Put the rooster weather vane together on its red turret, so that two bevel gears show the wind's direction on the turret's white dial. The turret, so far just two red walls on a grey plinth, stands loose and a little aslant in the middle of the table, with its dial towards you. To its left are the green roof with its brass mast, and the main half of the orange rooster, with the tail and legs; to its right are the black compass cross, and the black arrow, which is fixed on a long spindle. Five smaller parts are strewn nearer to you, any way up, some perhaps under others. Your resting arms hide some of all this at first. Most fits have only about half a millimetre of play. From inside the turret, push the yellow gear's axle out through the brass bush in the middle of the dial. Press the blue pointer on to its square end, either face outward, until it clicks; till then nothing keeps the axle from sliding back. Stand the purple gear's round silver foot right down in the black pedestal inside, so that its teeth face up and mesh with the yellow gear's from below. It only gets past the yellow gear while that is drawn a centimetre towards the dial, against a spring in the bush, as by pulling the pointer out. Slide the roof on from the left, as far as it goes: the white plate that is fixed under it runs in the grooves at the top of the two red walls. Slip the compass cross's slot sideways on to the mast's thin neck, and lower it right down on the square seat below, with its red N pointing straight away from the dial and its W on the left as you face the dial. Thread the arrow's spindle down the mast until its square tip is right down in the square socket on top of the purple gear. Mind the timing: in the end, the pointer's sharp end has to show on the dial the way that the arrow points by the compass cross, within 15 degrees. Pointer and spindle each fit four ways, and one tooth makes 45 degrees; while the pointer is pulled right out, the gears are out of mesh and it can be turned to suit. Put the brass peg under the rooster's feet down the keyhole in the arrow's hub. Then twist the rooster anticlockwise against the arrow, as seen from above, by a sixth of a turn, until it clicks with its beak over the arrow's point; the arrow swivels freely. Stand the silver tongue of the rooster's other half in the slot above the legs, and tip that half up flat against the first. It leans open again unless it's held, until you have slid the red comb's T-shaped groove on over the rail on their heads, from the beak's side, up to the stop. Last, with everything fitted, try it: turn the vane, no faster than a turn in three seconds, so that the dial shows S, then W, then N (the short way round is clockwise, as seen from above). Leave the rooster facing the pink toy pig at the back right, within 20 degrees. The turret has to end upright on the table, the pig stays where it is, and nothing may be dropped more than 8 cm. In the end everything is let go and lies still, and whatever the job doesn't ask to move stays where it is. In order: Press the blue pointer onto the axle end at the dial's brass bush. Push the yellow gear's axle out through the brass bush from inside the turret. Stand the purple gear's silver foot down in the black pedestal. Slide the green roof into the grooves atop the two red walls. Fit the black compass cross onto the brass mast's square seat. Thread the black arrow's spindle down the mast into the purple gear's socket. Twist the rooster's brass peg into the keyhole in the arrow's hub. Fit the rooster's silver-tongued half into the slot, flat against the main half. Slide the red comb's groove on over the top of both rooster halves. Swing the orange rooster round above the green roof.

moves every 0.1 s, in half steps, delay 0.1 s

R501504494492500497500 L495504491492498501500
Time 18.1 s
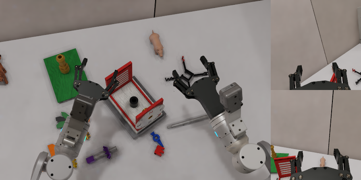C567 R532697351453495588588495547072e595707218 L477697350532493594593520470073e433706209

R504508489487502494500 L491508482484494501500
R508512477475504490500 L480512464471490501500
R510518467464504488500 L476518451462488499500
R511512461462504485500 L475514445459488501500
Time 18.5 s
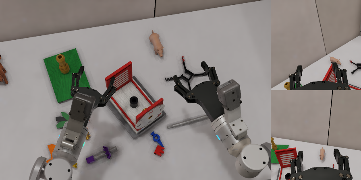C567 R533702346456519588589497545072e596706217 L473702342525518595595514473073e432707206

R511514463462506483500 L475514445457488501500
R509512463464506484500 L473512446459486501500
R508508465464504486500 L474510449459486501500
R508506469464504488500 L478510451462486499500
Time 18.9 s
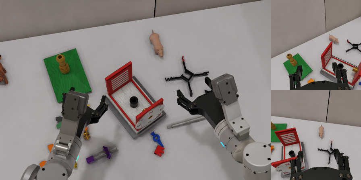C567 R536708338464550579591499542072e597706222 L468707331515549586598507479073e433707207

R507504473468506488500 L477506455464486500500
R504502478473504489500 L482506462468490498500
R512510478474502483500e589440583 L474510465469492505500e407446545
R514514476473502483500e575438580 L472514461466492506500e419446545
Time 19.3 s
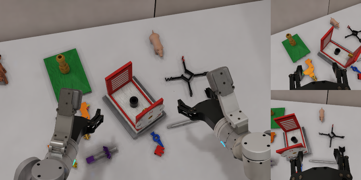C567 R536709333469565569592502540072e601701232 L465709324511565575599500485073e428703213

R517516474471504483500e552444576 L469516458464490506500e442454543
R519518471465504480500e526454574 L466518453460488507500e422430549
R517516471463504479500e569392602 L466518449459486505500e370356560
R514510478471504483500e580370597 L465516457464488508500e375344553
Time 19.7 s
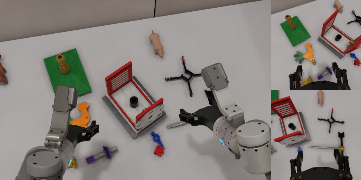C567 R535713326474580553592504538072e610691244 L464713316510580559599496490073e416691220

R530506491481506482500e564378574 L452512471474488512500e418372536
R518500501494502491500 L475502492489494506500
R505496505 L492498501
hold
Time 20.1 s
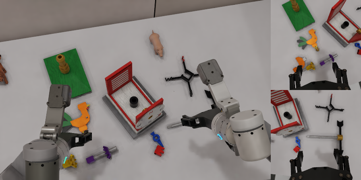C567 R539714325482586547593500536072e618676254 L459714312503587550600500495073e403674226

hold
hold
R488510498493496495460 L496508497499506504460
R476518496487492492460 L495514495501512506460
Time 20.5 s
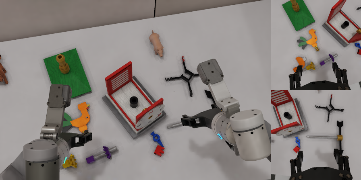C567 R538715324482588544593500537060e616673258 L458714312503587550600501493060e402673225

R451540500476484484473 L490534488500526514467e478474486
R434564496467478478492 L487548481497538520485e475468481
R431586502468476476500 L480560476496548526495
R431604500468478476500 L480568476497554526500
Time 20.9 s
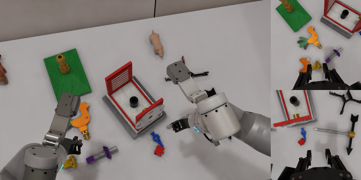C567 R527728323490597522586498550033e604667270 L456722310504587550593514467027e399669222

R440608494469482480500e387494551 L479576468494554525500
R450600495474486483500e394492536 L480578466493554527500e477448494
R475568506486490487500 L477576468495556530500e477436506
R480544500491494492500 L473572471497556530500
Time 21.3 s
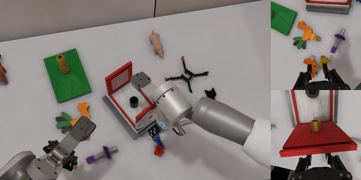C567 R516749322500600503580498560033e584667279 L452739305506589546564531430027e395662220

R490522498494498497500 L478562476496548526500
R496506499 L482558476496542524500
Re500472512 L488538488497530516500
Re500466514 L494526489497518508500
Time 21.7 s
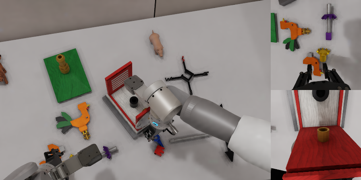C567 R514751321500600500579500561033e580666280 L449748301505591542540537416027e394657221

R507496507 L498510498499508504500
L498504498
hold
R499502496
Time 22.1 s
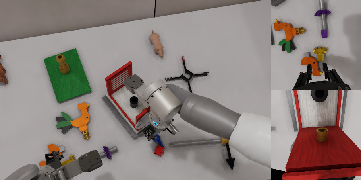C567 R515751322501600501579498561033e580663281 L448749301505591542536537414027e394656222

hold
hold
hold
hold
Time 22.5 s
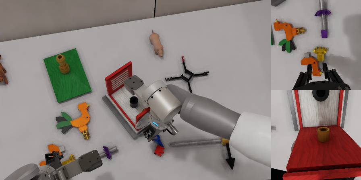C567 R515751322501600501579499561033e580663281 L448749301505591542536537414027e394656222

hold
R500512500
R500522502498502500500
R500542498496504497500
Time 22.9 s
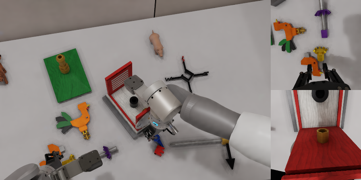C567 R515754323501600501580498560033e578664281 L448749301505591542536537414027e394656222

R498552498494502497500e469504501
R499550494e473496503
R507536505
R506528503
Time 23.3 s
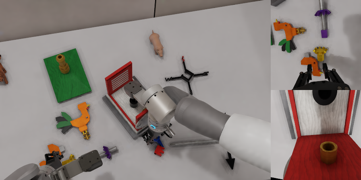C567 R515761322502600499580499560033e574665281 L448749301505591542536537414027e394656222

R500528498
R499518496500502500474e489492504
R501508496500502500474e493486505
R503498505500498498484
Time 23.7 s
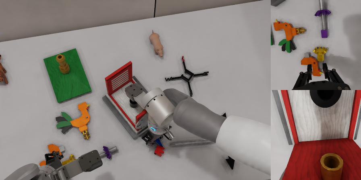C567 R515765322502600499581499559021e573665281 L448749301505591542536537414027e394656222

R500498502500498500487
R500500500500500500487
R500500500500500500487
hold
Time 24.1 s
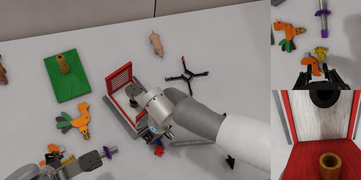C567 R515765322502600499580500560021e573664282 L448749301505591542536537414027e394657222

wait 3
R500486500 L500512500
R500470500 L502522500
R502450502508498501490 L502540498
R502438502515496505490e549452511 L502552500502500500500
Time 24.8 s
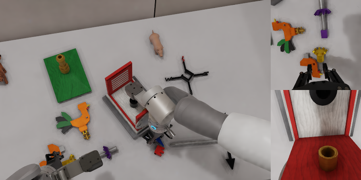C567 R515760322502600500580498560021e577661282 L448753301505591542536538415027e395658223

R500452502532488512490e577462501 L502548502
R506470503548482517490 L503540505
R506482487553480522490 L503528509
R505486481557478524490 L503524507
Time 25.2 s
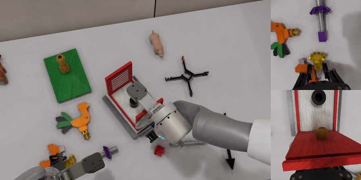C567 R516751325489594533574486565021e592657280 L448761303505590542536538415027e397662225

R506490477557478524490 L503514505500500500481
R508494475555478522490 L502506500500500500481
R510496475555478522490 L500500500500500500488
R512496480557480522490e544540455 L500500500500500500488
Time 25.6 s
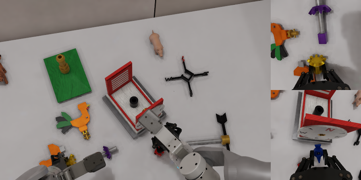C567 R515745324462560570566465566020e607663271 L449763303505590542536538415020e398663226

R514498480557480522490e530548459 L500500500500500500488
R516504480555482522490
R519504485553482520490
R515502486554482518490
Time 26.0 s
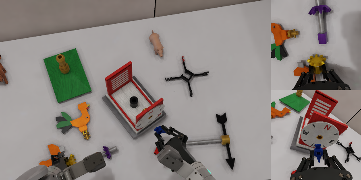C567 R516742322445522580565451558020e610671266 L449763303505590542536538415020e398663226

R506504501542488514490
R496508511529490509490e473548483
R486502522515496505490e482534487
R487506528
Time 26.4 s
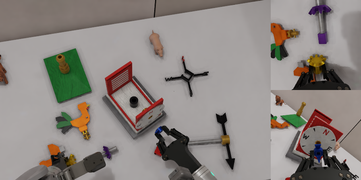C567 R515742324438499579564442550020e605679263 L449763303505590542536538415020e398663226

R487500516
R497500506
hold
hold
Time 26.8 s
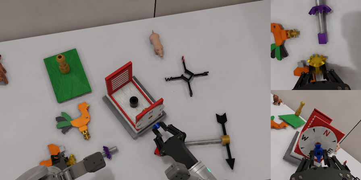C567 R514742326438499579565442550020e604680263 L449763303505590542536538415020e398663226

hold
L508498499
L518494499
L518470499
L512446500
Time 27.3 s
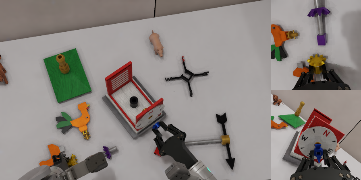C567 R514742326438499579565442550020e604680263 L451760302504591542536538414020e398662226

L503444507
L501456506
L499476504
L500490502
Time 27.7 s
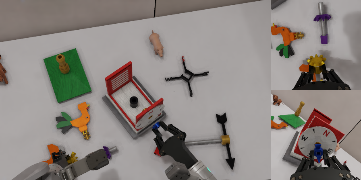C567 R514742326438499579565443550020e604680263 L451753303504590542536538415020e397660226

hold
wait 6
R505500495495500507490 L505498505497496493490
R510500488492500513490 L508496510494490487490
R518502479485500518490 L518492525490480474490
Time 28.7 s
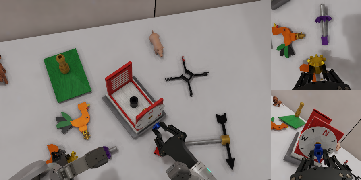C567 R515742324438499579568450553020e605680262 L453752304509592539544532416020e397660226

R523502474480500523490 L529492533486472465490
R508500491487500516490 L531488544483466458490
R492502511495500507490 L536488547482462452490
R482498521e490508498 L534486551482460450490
